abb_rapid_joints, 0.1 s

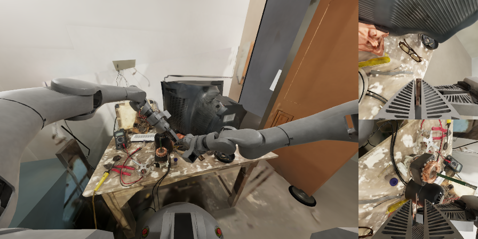R joints 29 -58 -128 -142 -29 -35 24, 371 31 154, 59 54 -60, 16 66 74, 25. L joints -27 29 111 -55 -86 59 -60, 406 31 160, -15 -67 -73, -59 -53 61, 11. Base. Camera -121 26 589, 89 -1 -45, 0 -100 1
T_ROB_R: MoveAbsJ [28.6,-58.3,-128.1,-142.4,-29.4,-34.5,24.3], vmax, fine, tool0;
T_ROB_R: g_MoveTo 25.0;
T_ROB_L: MoveAbsJ [-26.6,29.3,111.1,-55.1,-85.9,58.8,-59.5], vmax, fine, tool0;
T_ROB_L: g_MoveTo 10.8;
Set_base [0.0,0.0,0.0];

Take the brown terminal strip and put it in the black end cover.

T_ROB_R: MoveAbsJ [27.7,-56.2,-127.4,-141.6,-29.0,-36.2,24.7], vmax, fine, tool0;
T_ROB_R: g_MoveTo 24.9;
T_ROB_L: g_MoveTo 6.1;
